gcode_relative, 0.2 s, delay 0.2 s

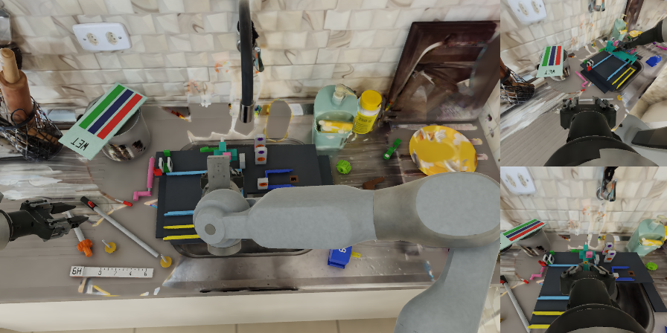R 572 -14 134, 71 2 -71, 2 -100 -1, 16. L 460 303 158, 46 -40 -79, -64 -76 1, 42. Camera 126 -62 952, 48 -2 -88, -4 -100 0

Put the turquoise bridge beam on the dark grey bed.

T1 G91 G1 X1.7 Y-1.4 Z-5.3 A0.0 B0.0 C0.0 S0.0
T2 G91 G1 X0.0 Y0.0 Z0.0 A0.0 B0.0 C0.0 S43.6
